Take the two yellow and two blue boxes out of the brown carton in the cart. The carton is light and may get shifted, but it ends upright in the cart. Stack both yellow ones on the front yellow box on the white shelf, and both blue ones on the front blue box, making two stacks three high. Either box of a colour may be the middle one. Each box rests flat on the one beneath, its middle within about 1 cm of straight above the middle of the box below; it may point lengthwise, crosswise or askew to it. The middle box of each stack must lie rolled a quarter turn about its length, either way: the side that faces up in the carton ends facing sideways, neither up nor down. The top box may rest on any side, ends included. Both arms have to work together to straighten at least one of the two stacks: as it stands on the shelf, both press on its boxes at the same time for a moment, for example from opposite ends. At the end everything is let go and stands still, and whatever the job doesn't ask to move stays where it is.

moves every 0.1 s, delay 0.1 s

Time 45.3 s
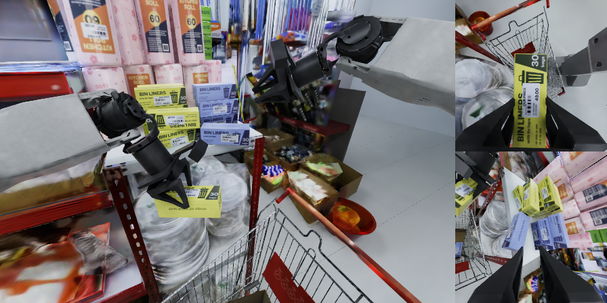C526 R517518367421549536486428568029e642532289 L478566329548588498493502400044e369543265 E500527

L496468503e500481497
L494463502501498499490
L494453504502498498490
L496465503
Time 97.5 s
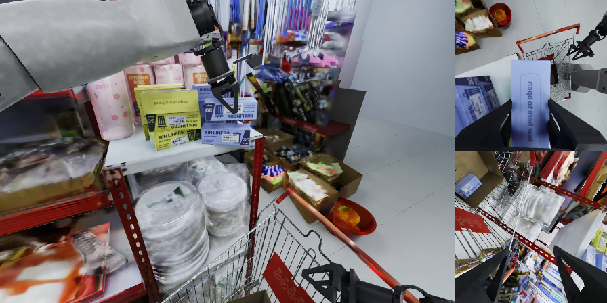C526 R549616313428542555444417491078e675563224 L504531375537593503509500400046e413508297 E500527

L492509508
L492509503
L495508499e493511501
L497508499e494511502
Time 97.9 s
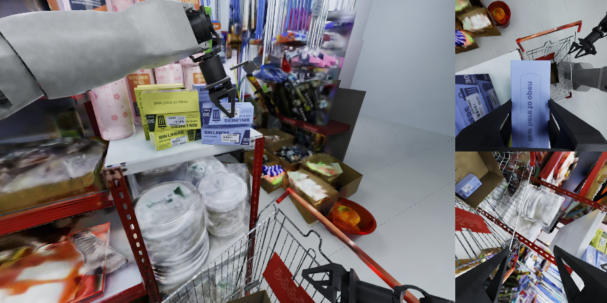C526 R549616313428542555444417491078e675563224 L503533377537593503508501400046e412510297 E500527

L498507500499500499522
L498506500499500500522
L498503499499500500518
hold
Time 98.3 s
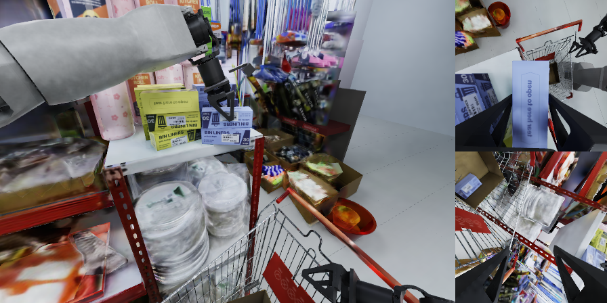C526 R549616313428542555444417491078e675563224 L502534377537593503508500400066e411512298 E500527

hold
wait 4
L501491500
L502483500
L503467500
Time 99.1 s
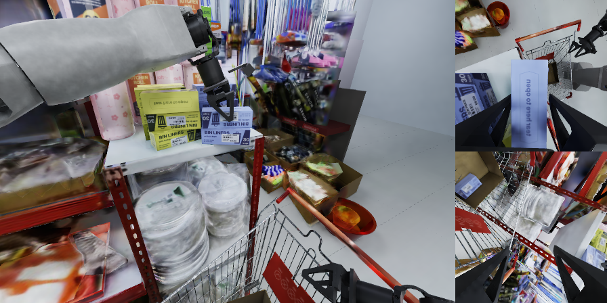C526 R549616313428542555444417491078e675563224 L501534377538593502508499400066e412510298 E500527

L506454500
L513463494503501499500
L516480490503501499500
L514495487
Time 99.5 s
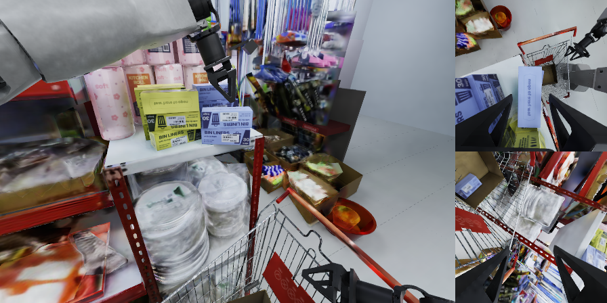C526 R549616313428542555444417491078e675563224 L504521375539592504508501400066e415506297 E500527

L509502492500500500500
L508499494
L507498494
L506497495500500499500
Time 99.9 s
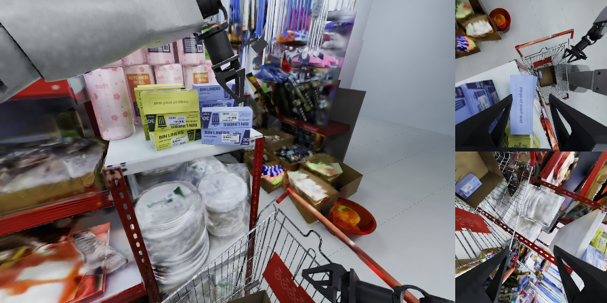C526 R549616313428542555444417491078e675563224 L508521372539592504507501400066e415505297 E500527

L506497495
L506497495501500499500
L505498496e499493496
L503499497e499493496
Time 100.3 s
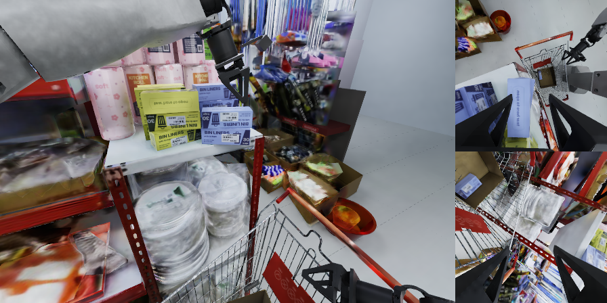C526 R549616313428542555444417491078e675563224 L511521370541591504507501400066e415505297 E500527

L499498499
L501494499
L501494499
L500496500
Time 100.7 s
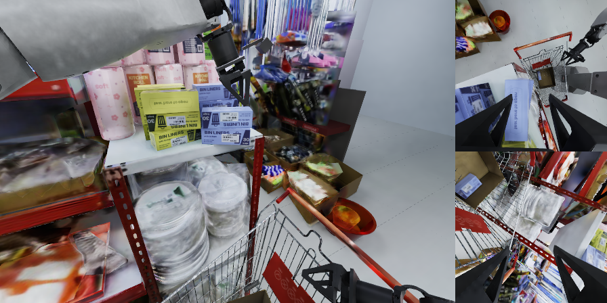C526 R549616313428542555444417491078e675563224 L511522370540592504508500400066e415504296 E500527

L500496500
L500497500
L500497500
L500498500
hold
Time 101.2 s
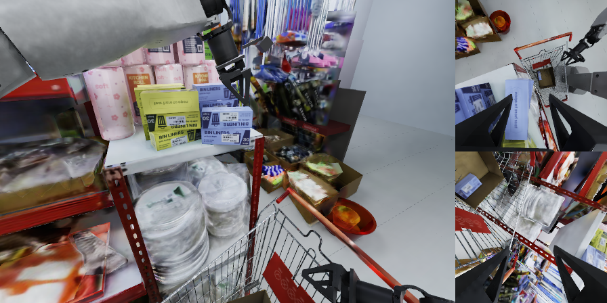C526 R549616313428542555444417491078e675563224 L511521370540592504508501400066e415504296 E500527

hold
L511501490500501498500
L522503480501501497500
L529506472500501497500
L517510483
L513515485500501499500
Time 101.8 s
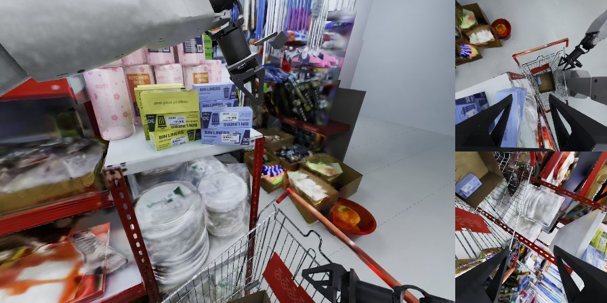C526 R549616313428542555444417491078e675563224 L519523362543590505506502400066e413504295 E500527

L517515482501500497500
L521520474500501497500
L511513484
L507516488501501499500
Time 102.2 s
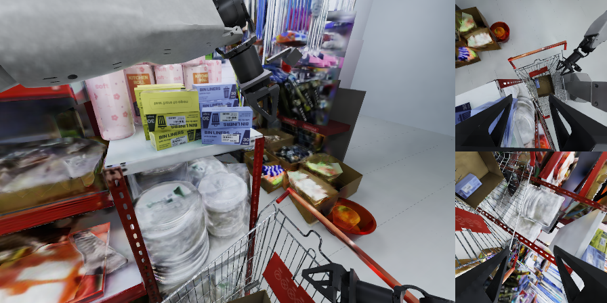C526 R549616313428542555444417491078e675563224 L527529355547588506505504400066e412504294 E500527

L506526491501500497500
L507536485499501497500
L503531490
L500531494498500499500
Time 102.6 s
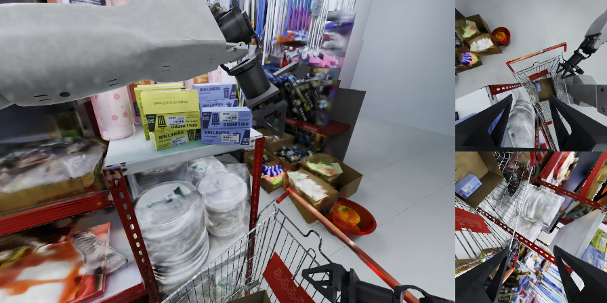C526 R549616313428542555444417491078e675563224 L529537352550586508504507400066e409508294 E500527

L500531496500500498500
L501537491500501497500
L499530495
L499531494e493514501
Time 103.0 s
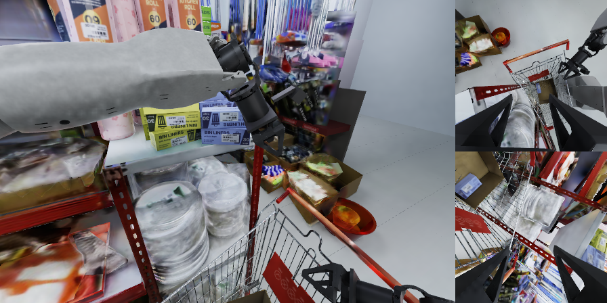C526 R549616313428542555444417491078e675563224 L529548350551585509505508400066e406515296 E500527

L500531495500500498500e492515501
L501535492501501497500
L499528494
L498531495
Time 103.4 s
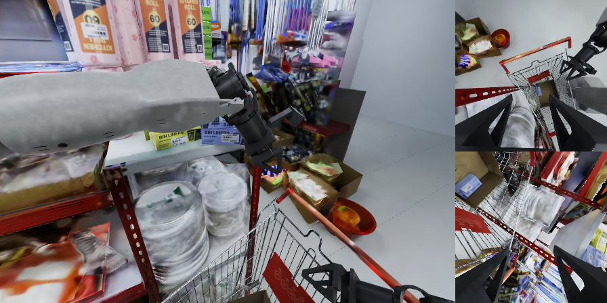C526 R549616313428542555444417491078e675563224 L530561348554584509504509400066e403523296 E500527

L500533495500500498500
L501538492500501497500
L499529493
L498531494498500499500
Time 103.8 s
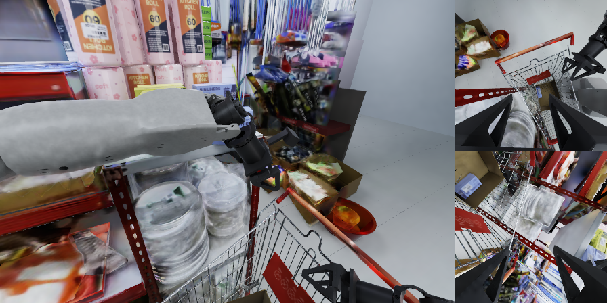C526 R549616313428542555444417491078e675563224 L530573347556583509504509400066e401530297 E500527

L501532495500500498500
L501537492500501498500e494533501
L499530494e496528501
L499532493498500499500
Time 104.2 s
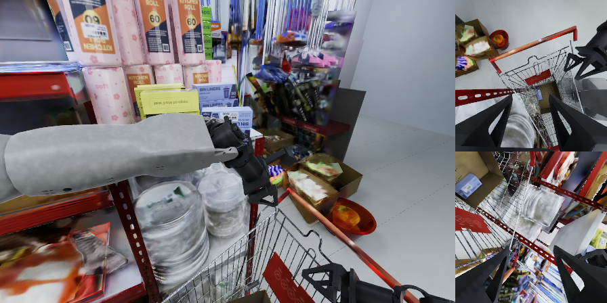C526 R549616313428542555444417491078e675563224 L530582346558581511503511401066e399537297 E500527

L499534494
L500538493500500498500
L499529494e496525499
L498531493e497528498
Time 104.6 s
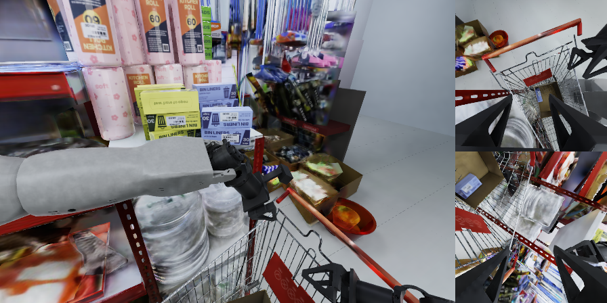C526 R549616313428542555444417491078e675563224 L531593345559580512504512401066e398545297 E500527

L499533494500500500500
L499541492
L499529492
L499528493499499500493e498526496
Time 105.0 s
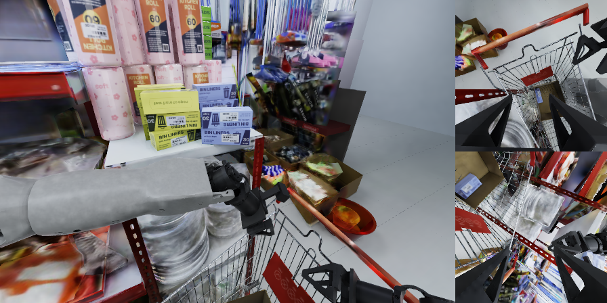C526 R549616313428542555444417491078e675563224 L530606343559580512504512401066e397554296 E500527

L500531495500499499493e499531495
L499540494499498500495
L497538490497499501500
L498531493498499501500
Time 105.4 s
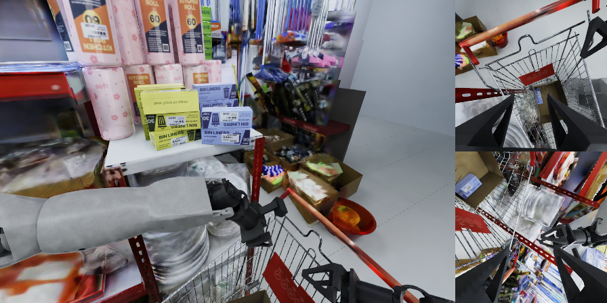C526 R549616313428542555444417491078e675563224 L530617341559580514505513401060e397563295 E500527

L500528497e501525495
L499536495500498501500e502531493
L498534492
L498536490497498502500
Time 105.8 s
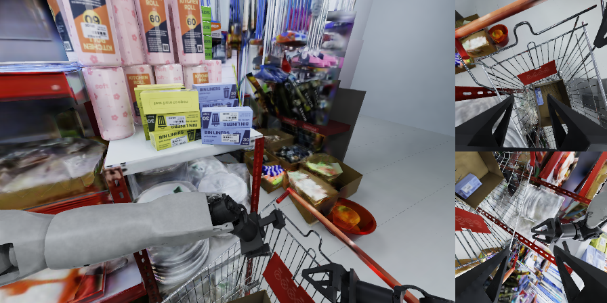C526 R549616313428542555444417491078e675563224 L530627341559579516507515401060e397571294 E500527

L498533495499498503500
L498536497500497503500
L499528494e503523494
L499531492498499502500e504527492
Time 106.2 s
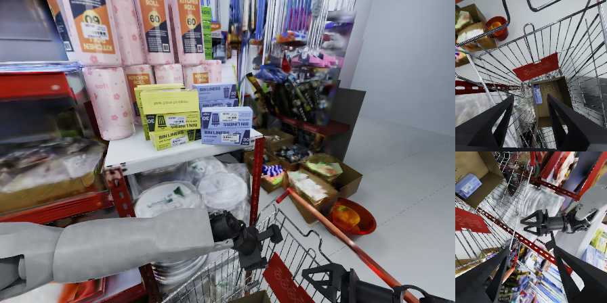C526 R549616313428542555444417491078e675563224 L528641340555581518510515402060e398579292 E500527

L498535494499497503500
L497543493499496505500
L499530492498498503500
L499528493498498503500
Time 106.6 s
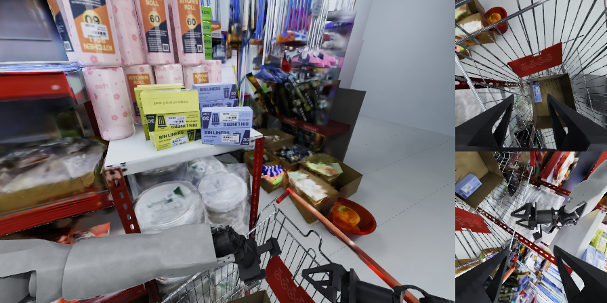C526 R549616313428542555444417491078e675563224 L527652339552583520513515402060e399586290 E500527

L497531497499496505500
L496538497499495506500e510526493
L500529492498498504500e507522493
L499533489497497504500
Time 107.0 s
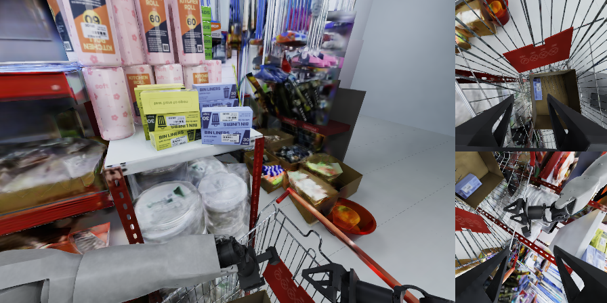C526 R549616313428542555444417491078e675563224 L526662340546586523517517403060e402592289 E500527

L496535493498496505500
L497537497499495506500
L499527494498497504500
L500529492498498504500
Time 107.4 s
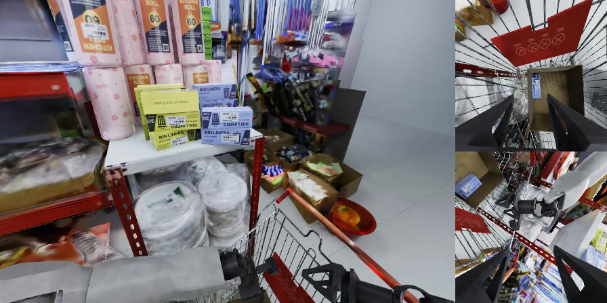C526 R549616313428542555444417491078e675563224 L525676339538589524522517404060e406600287 E500527

L498533495499497504500
L497540496499496505500
L498528492498498503500
L499528491498499503500e508517492
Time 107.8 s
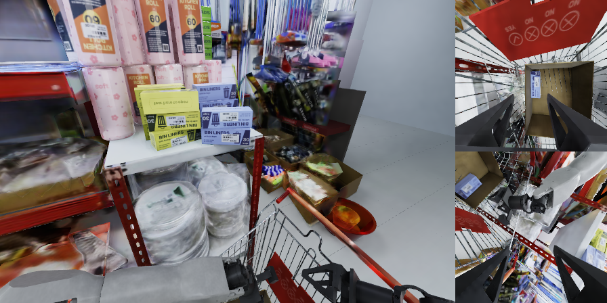C526 R549616313428542555444417491078e675563224 L524686338534591525525517405060e409604286 E500527

L499532495499498503500e510519491
L498538498499497503500
L500543490498498502500
L502542491
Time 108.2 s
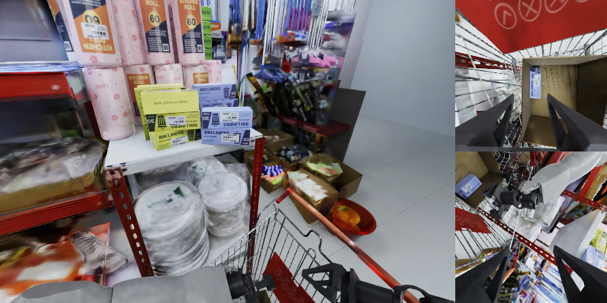C526 R549616313428542555444417491078e675563224 L522698339530592526527518406060e413610284 E500527

L501538495499500501500
L501537496
L502536497e515522486
L502535495e514524484
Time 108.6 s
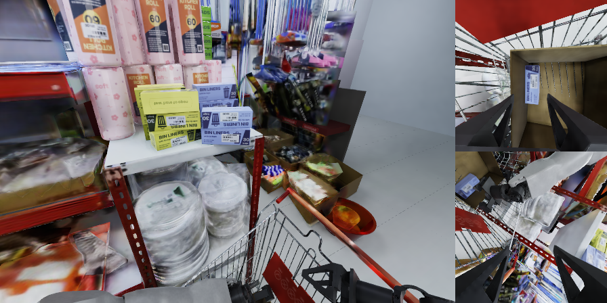C526 R549616313428542555444417491078e675563224 L522713339528592527527519406060e418617282 E500527

L502527490
L501523488
L502518495
L502516499
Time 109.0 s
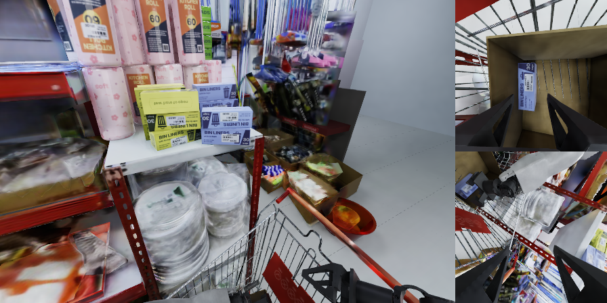C526 R549616313428542555444417491078e675563224 L522723337528592525527518405060e421623278 E500527

L501514498e508511490
L501512496e506512489
L501514491
L501513490
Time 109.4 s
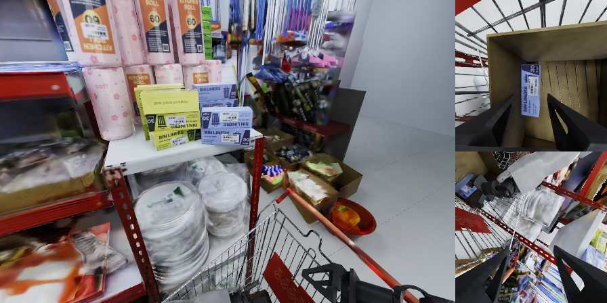C526 R549616313428542555444417491078e675563224 L522726339528592527528519406060e423625276 E500527

L501510495
L501508497
L501507497
L502505495e504506493
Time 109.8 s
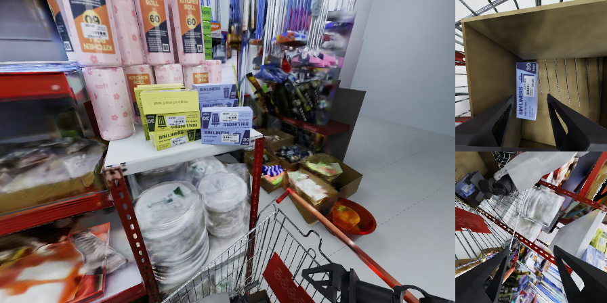C526 R549616313428542555444417491078e675563224 L522730338528592526528518406060e425627275 E500527

L502503495e503505493
L502503493
L501503494
L500502496
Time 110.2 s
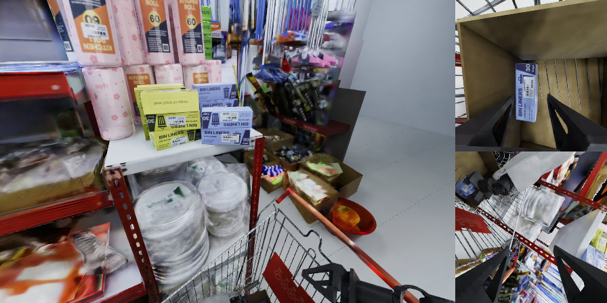C526 R549616313428542555444417491078e675563224 L523730338529592526527518406060e425628274 E500527

L500501497
hold
hold
hold
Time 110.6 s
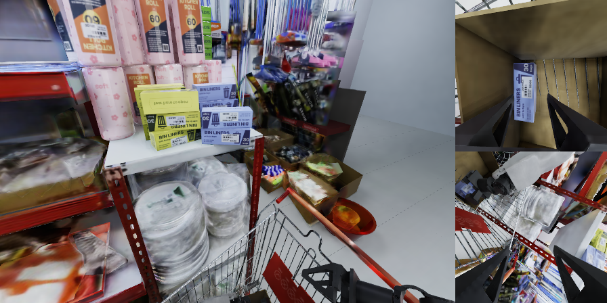C526 R549616313428542555444417491078e675563224 L523731337529592526527518405060e426628274 E500527

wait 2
L499505500
L499511499500499501500
L499518498
L501521496
L499518496
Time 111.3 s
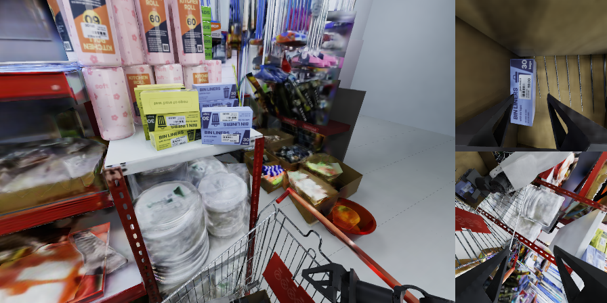C526 R549616313428542555444417491078e675563224 L522737337527593525528517406060e428630273 E500527

L496512495e503508489
L495509493e499507488
L492512488
L495510484
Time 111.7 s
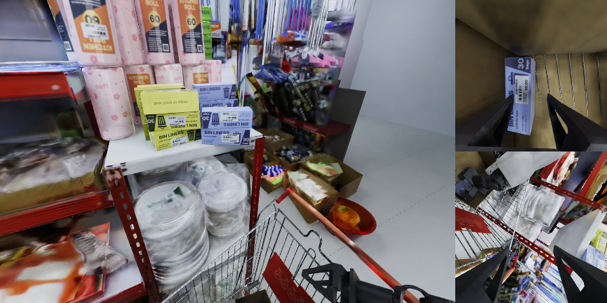C526 R549616313428542555444417491078e675563224 L522739337528592528528520406060e429633270 E500527

L497509479
L498509474
L499509471497500501500
L499509470496500501500
